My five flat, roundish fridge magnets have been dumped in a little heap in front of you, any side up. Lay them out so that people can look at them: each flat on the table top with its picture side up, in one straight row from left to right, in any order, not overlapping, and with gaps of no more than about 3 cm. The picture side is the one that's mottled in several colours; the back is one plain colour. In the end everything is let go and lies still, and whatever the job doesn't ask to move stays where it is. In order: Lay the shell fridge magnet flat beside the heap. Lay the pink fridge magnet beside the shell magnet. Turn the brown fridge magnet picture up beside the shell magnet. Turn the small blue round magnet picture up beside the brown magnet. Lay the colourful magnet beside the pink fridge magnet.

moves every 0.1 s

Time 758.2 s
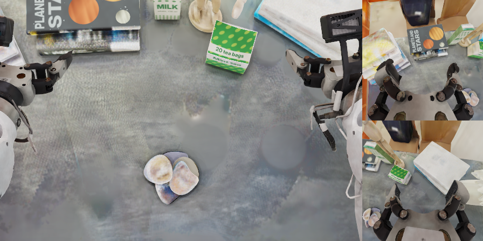C581 R557686313486559579598500518121e577679191 L437681309510560579599500487120e399664190

R489503492498498500500
R478507485497496499500
R470509480495493499492
R469510479493492499492
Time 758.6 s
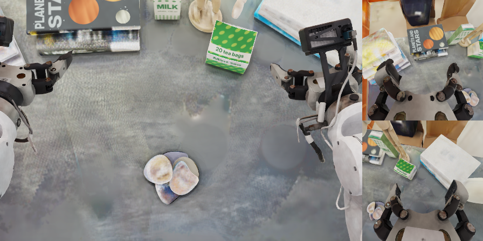C581 R549689307481564575597500524116e577679189 L437681309510560579599500487120e399664190

R478506486495494499495
R478505486495493499494
R474507482494492498494
R478504486496493499500
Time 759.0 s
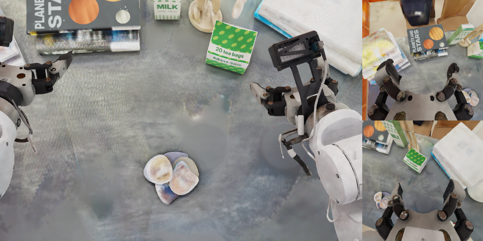C581 R540692300476570567594501533108e577679190 L437681309510560579599500487120e399664190

R478505486496493499494e507499504
R473507482494492499495e508499507
R478505486495494499500
R478504486496494499494
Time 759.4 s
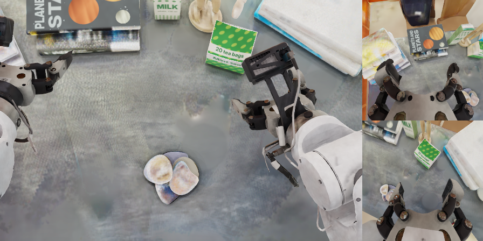C581 R531695294471575559591502542103e578679191 L437681309510560579599500487120e399664190

R474506483494492498494
R478505486495493499500e506499510
R478505487496494498493e508498512
R475508483494492497494
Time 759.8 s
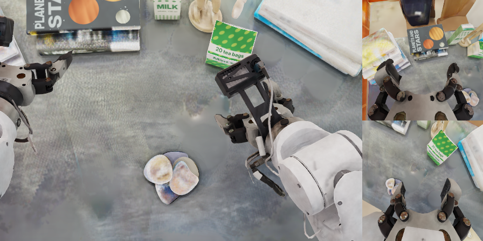C581 R522697287468581550587503550094e579679195 L437681309510560579599500487120e399664190

R478506486496493498500
R478506487496493499494
R474509482493492498494e503499518
R480506487495494498500e509497519
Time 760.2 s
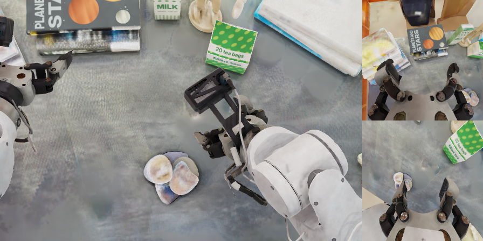C581 R512700281466585540581506558087e579679200 L437681309510560579599500487120e399664190

R483507489496493497494
R478510485494492497495
R476513483493490496491e523483548
R478513485493490495494e517482549
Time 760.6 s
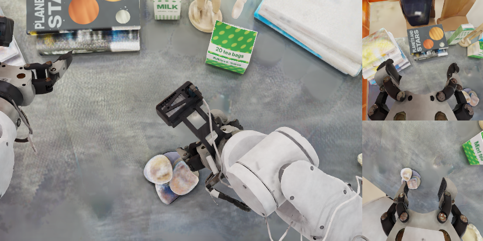C581 R503705274465590527574509566079e585675214 L437681309510560579599500487120e399664190

R481513488494490494491
R481513488494490494494
R481513488493490494494e496483539
R483513490493490494500e493482539
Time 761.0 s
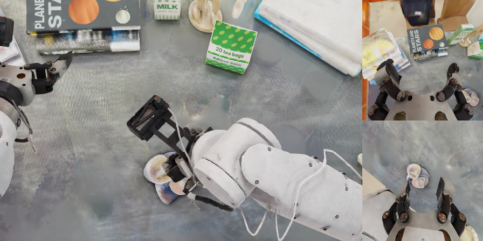C581 R495711267469594512565512575070e585669229 L437681309510560579599500487120e399664190

R486512494495491493500
R487512493495492492500
R488512492496492491500e484479535
R490511494497492490500
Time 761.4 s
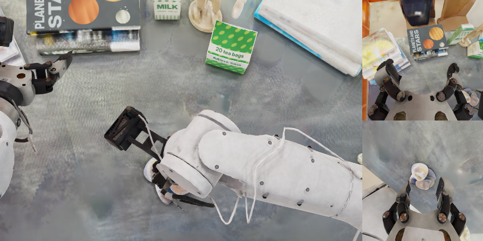C581 R490716264479598502557511581070e579662241 L437681309510560579599500487120e399664190

R492510497499494488500
R492509497501496489500e476475530
R496505500502497493500
R498504501503499494500
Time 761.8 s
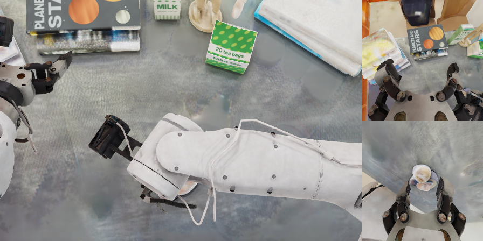C581 R488719262492600502554503584070e571655251 L437681309510560579599500487120e399664190

R497505499503501494500e485486513
R495505497503500494500e484484515
R497504500504499494500
R497504499503500495500
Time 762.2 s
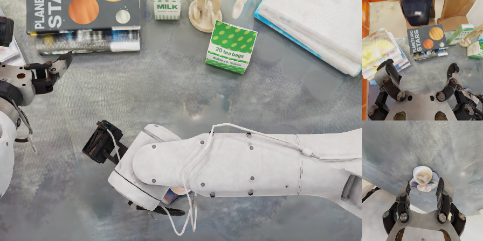C581 R486721261500600505555496584070e565650255 L437681309510560579599500487120e399664190

R497505498503500495500
R497504499502500496500e487483511
R498501500e493484510
R501499505
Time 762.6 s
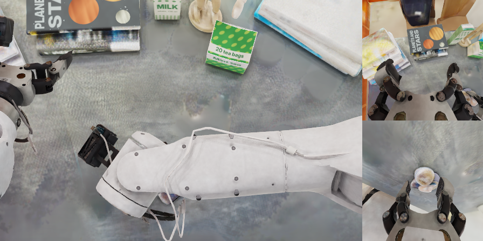C581 R486722261504600507554492584070e561647258 L437681309510560579599500487120e399664190

hold
hold
hold
R501502500
R501505500
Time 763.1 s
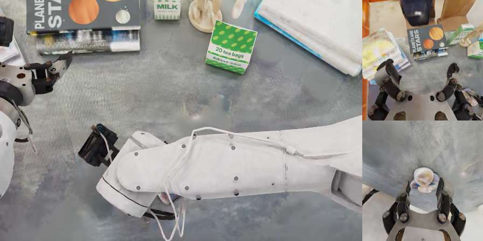C581 R486722261504600508554491584069e561646258 L437681309510560579599500487120e399664190

R501505500
R502505500e496487507
R502506500499500499500e494484509
R503503504
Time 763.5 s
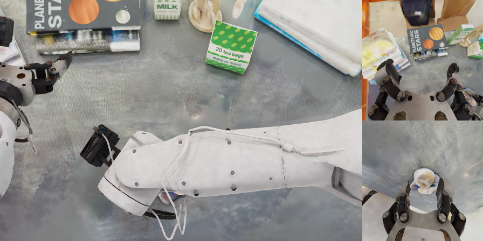C581 R486725261504600507555492583069e560643260 L437681309510560579599500487120e399664190

R501504502
R501506500500500499500
R501505499e494489505
R500505498e494487506
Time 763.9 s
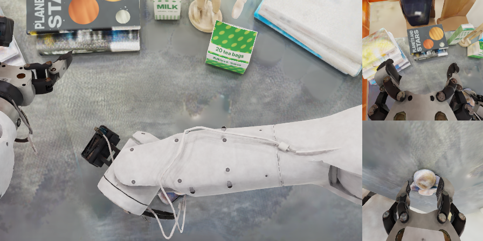C581 R486727260505600506555492583069e558642261 L437681309510560579599500487120e399664190

R501504503
R501505501
R500505500
R500507498
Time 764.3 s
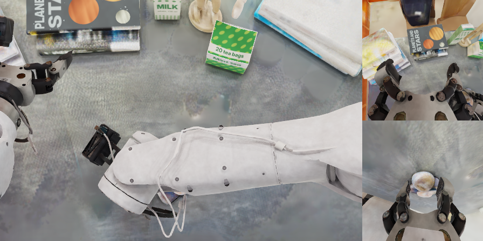C581 R486728261506600507555491583069e557640261 L437681309510560579599500487120e399664190

R500506498e496495502
R500504499e496493503
R501502502
R501503501
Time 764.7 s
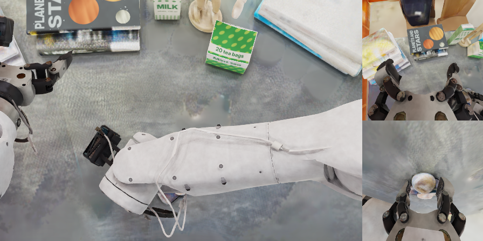C581 R486730261506600507555491583069e557639262 L437681309510560579599500487120e399664190

R500503499
R500503499
R500504499
R500500500
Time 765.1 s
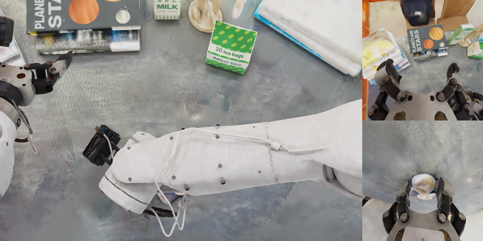C581 R486730261505600507555491583069e556639262 L437681309510560579599500487120e399664190

hold
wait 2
R500500500500500500493
R500499500500500500493
R500499500500500500475
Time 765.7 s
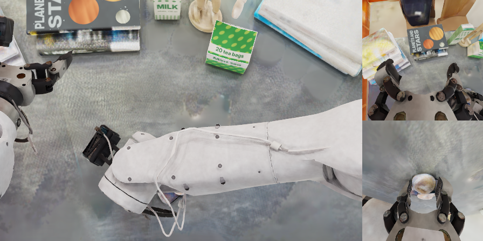C581 R486730261505600507555491583061e556639262 L437681309510560579599500487120e399664190

R500500500500500500478
R500500500500500500484
R500500500500500500484
R500500500500500500484
R500495500
R500491500
